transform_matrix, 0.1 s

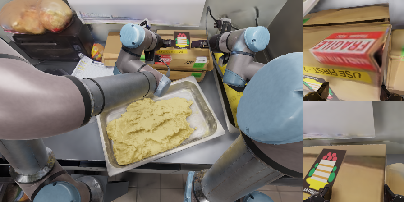R 673 -194 177, 60 37 -71, 23 -93 -29, 88. L 675 -17 178, 60 -37 -71, 25 93 -28, 86. Camera 81 2 769, 43 4 -90, 4 -100 -3
right matrix: 0.767 0.230 0.599 0.673 -0.007 -0.931 0.366 -0.194 0.642 -0.285 -0.712 0.177; gripper: 0.088
left matrix: -0.764 0.246 0.597 0.675 0.009 0.928 -0.371 -0.017 -0.645 -0.278 -0.711 0.178; gripper: 0.086

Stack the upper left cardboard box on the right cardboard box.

right matrix: 0.766 0.235 0.599 0.673 -0.006 -0.928 0.372 -0.194 0.643 -0.289 -0.709 0.174
left matrix: -0.765 0.251 0.594 0.673 0.010 0.926 -0.378 -0.021 -0.644 -0.282 -0.711 0.173; gripper: 0.085
